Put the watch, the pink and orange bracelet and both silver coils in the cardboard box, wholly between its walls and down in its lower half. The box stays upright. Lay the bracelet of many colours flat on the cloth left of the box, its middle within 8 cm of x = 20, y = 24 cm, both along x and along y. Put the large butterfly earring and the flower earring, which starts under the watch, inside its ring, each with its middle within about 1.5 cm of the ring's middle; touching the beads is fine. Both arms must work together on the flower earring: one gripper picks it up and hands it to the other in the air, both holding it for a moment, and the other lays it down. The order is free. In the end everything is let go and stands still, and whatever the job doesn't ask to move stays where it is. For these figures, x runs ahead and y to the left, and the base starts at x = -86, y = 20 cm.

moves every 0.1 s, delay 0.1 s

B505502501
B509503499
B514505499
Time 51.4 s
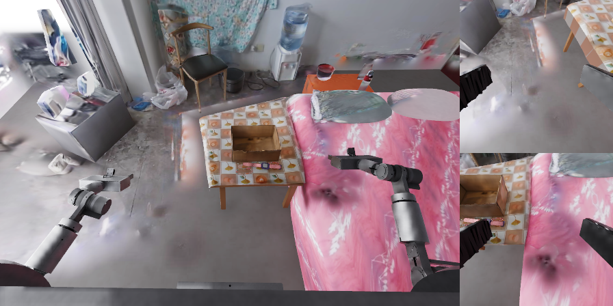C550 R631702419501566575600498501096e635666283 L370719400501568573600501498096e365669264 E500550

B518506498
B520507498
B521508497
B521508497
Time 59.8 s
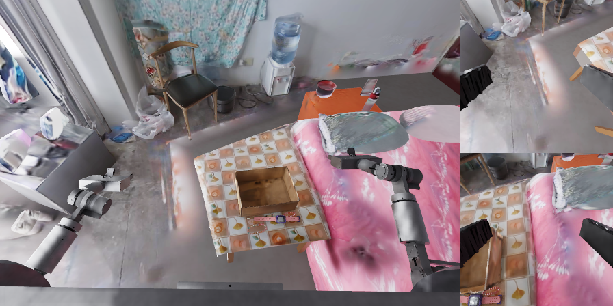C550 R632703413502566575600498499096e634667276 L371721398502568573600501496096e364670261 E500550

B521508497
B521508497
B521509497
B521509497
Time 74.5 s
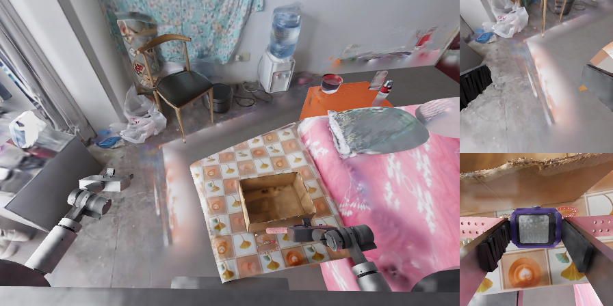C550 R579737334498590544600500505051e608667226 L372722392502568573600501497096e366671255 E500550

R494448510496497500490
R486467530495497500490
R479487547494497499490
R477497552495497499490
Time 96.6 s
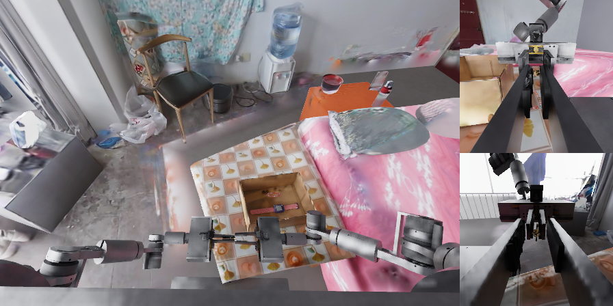C550 R508722319400500501501500600024e636667284 L506724319600501498498499400007e386665285 E500550

R535506500497510495500e540505464 L491506506499496504500
R548508500495519491500 L491512512498492507500
R549511495494522488500 L492514517497489509500
R544513495493525486500 L494518521497487511500
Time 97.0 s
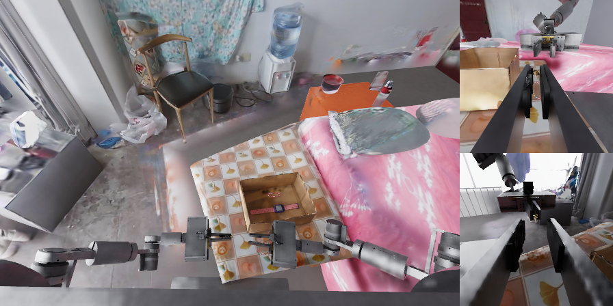C550 R524724319403511521521504598024e652667270 L503727322599509507507497400007e379666283 E500550

R542513493493526486500 L494518521496486511500
R540513493493526486500 L495518521496485512500
R540513493492525487500 L496518521496486512500
R540514493490526488500 L497517520495486511500
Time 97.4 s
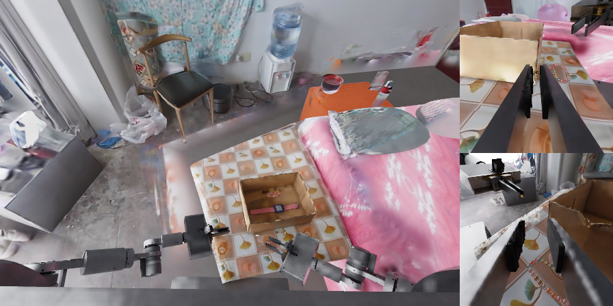C550 R542730318424535555560504580024e663665243 L500736333592529527530495405007e375668275 E500550

R539517493488527490500 L498516519496486511500
R538519493487526492500 L498516517497487510500
R538521493486526494500 L498517516497489509500
R538522493485526495500 L498518515496490508500
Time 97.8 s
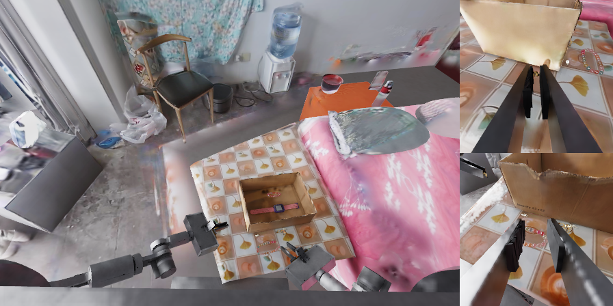C550 R561738316458556571587505548024e651663216 L498744341578546543549498413006e385670262 E500550

R535521494485525496500 L499517513497491506500
R532519495487523496500 L500517510498493505500
R527516496489520497500 L501516506499496503500
R523514497490518497500 L501515503
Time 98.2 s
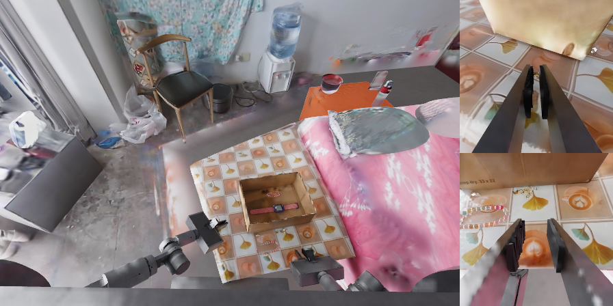C550 R577747313489574567599505512024e633661204 L497753347568554550559500419006e400669256 E500550

R519512498492514497500 L500513502
R514509498494511499500 L500510502
R510506499496508499500 L500507501
R507504500497505499500 L500504501
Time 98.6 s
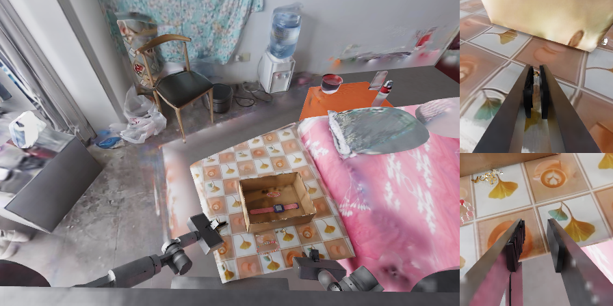C550 R585752312504581559600501491024e622661204 L497758347567555550560500420006e404668259 E500550

R503502499
hold
hold
hold
L500500500500500500508
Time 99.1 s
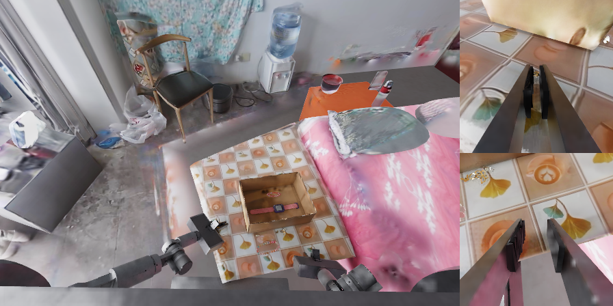C550 R586753312507582557599501488024e620661204 L497759348567555550560500420006e404668260 E500550

L500500500500500500508
hold
hold
L500492500
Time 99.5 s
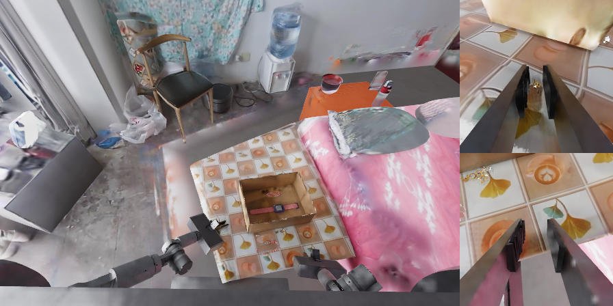C550 R586753312507582557599501488024e620661204 L497758348567555550560500420014e404668259 E500550

L500484500
L493474494
L486466489
L484472488
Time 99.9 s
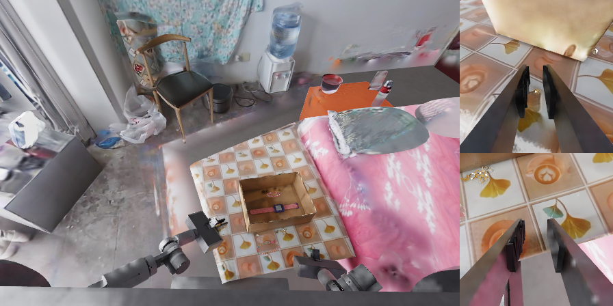C550 R586753312507582557599501488024e620661204 L496749346567555550560500420014e399669253 E500550

L484479488
L488486491
L493491494
L497496498
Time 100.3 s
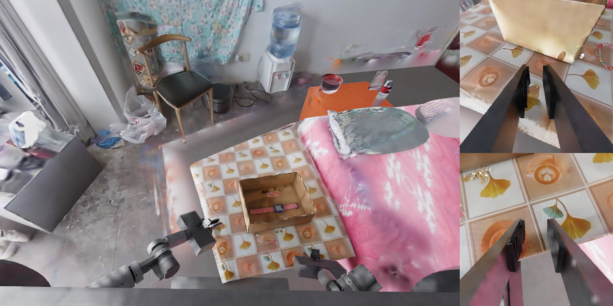C550 R586753312507582557599501488024e620661204 L490740342567555550560500420013e391670245 E500550

hold
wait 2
B499506505
B497510511
B496515515
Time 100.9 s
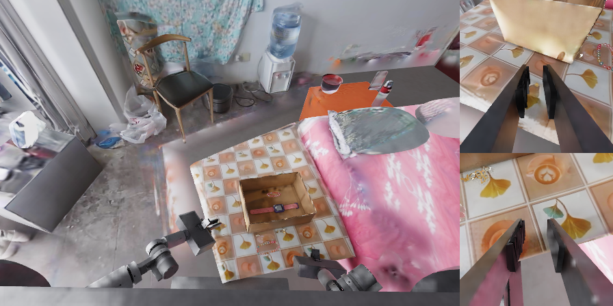C550 R586753312506582557599501488024e620661205 L489740342567555550560500420014e390670244 E500550

B495518519
B495520521
B494520522
B494520522
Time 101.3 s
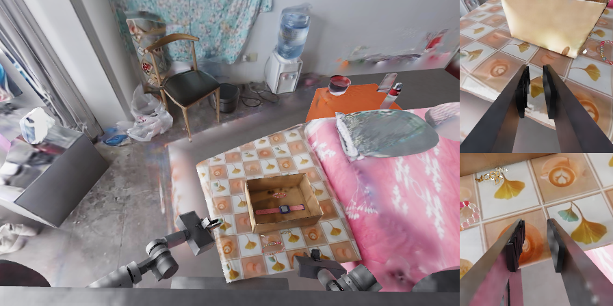C550 R586752314507582557599501487024e620659206 L489738344567555550560500420014e389669246 E500550

B494520522
B494520522
B494520523
B493520523
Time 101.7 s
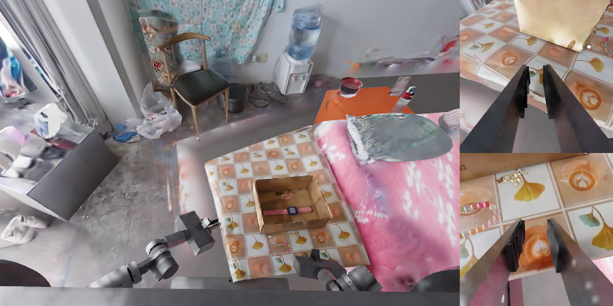C550 R585751320506582557599501489024e621659212 L488738349567555551561500421014e390668250 E500550

B493520523
B493520523
B493520522
B494520522
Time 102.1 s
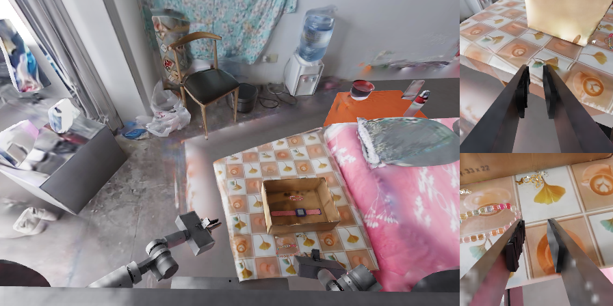C551 R583755319506582557599501489024e618663212 L486742347566555551561500421014e387672248 E500550

B494520522
B494520523
B494520523
B493520523
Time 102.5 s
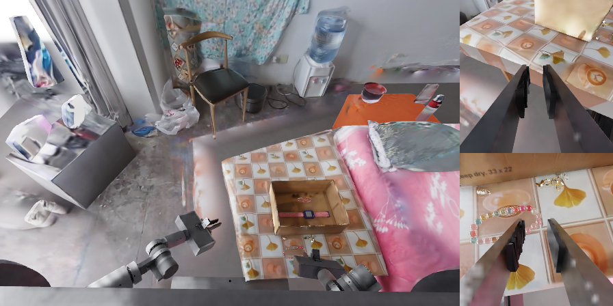C550 R582750318506582557599501488024e617658211 L486737348567555550560500420014e387667250 E500550

B493520522
B493520522
B494520522
B494520522
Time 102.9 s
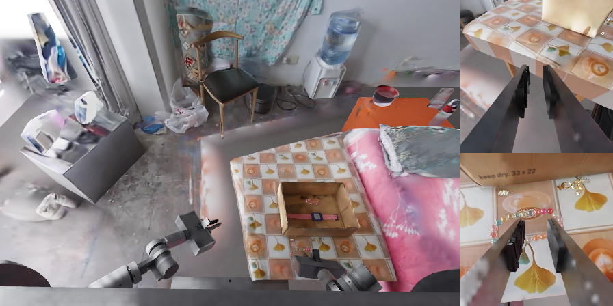C551 R583753315506582557599501488024e618661208 L486740345567555550560500420014e387670247 E500550

B494520522
B494520523
B494520523
B495516517
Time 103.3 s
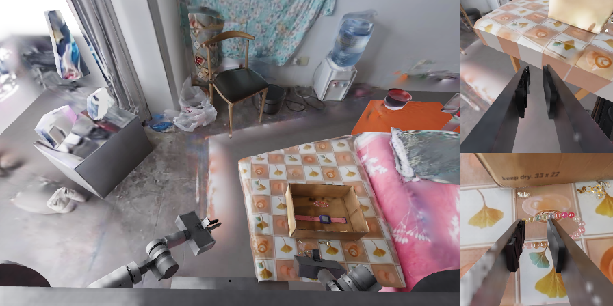C550 R584751315506582557599501488024e619659207 L487738344567555550560500420014e389668246 E500550

B496511512
B497507507
hold
hold
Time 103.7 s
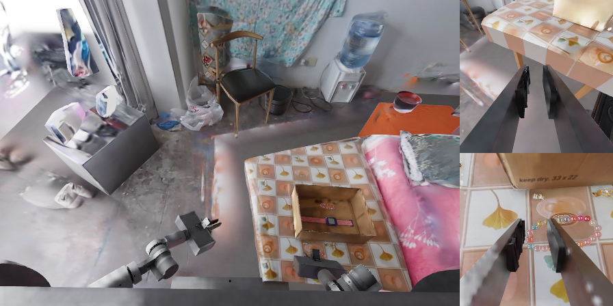C550 R590751320506582557599501488024e624658212 L493738350567555550560500420014e394668252 E500550

hold
hold
R498503500501499500500
R496506499
R495511498500498499500
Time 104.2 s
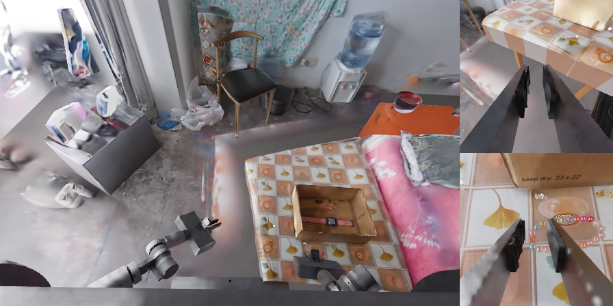C550 R589752320506582557599501488024e624659213 L493738350567555550560500420014e394668252 E500550

R494514498
R497512499
R499510500
R500507500
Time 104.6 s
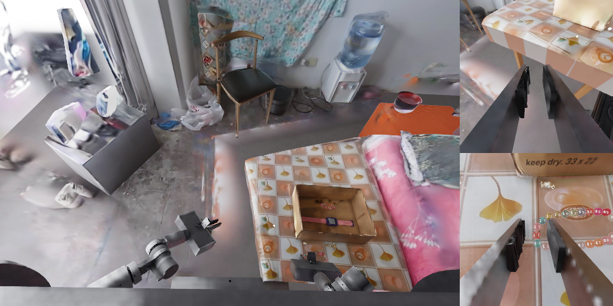C550 R588757319506582557600500490024e623659214 L493738350567555550560500420014e394668252 E500550

R500505500
R500502500
hold
hold
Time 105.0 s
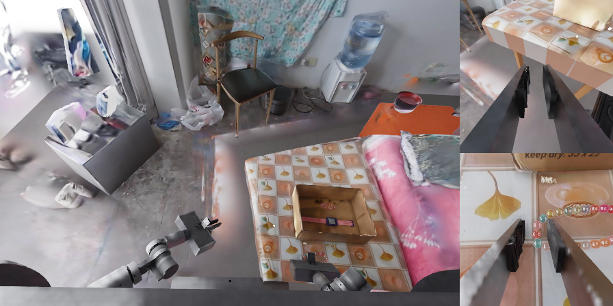C550 R588759319506582557600500490024e623660215 L493738350567555550560500420014e394668252 E500550

hold
R500501500500499500476
R500501500500499500476
R501500500500500500492
R501500500500500500492
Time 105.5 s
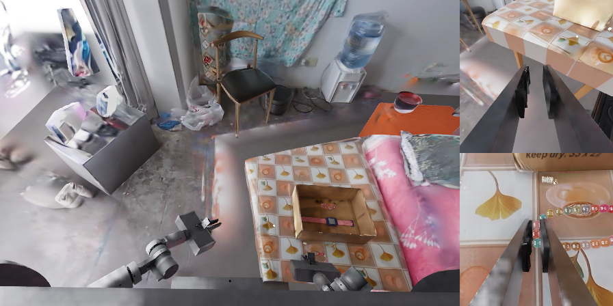C550 R588759319505582557600500491009e623660215 L493738350567555550560500420014e394668252 E500550

R500500500500500500492
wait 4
R500491500
R500483500
R485478503
R470475507
R454485512
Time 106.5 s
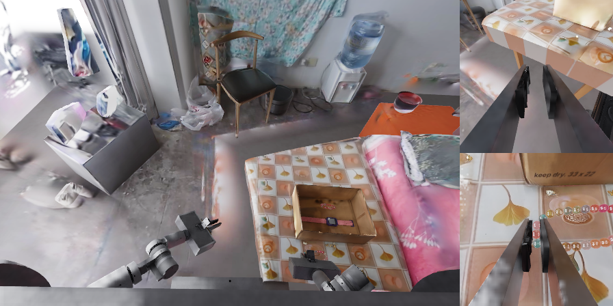C550 R584751320506582557600500491008e620659214 L493738350567555550560500420014e394668252 E500550

R444496514
R442498516
R443498518
R452498531
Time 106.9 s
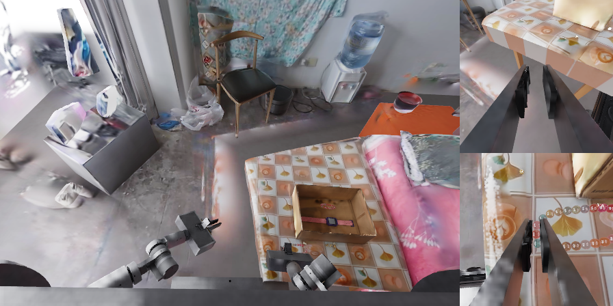C550 R561749326506582557600499491008e603659223 L493738350567555550560500420014e394668252 E500550

R462499543
R480500548
R495500549e499510547
R501505541e505509542
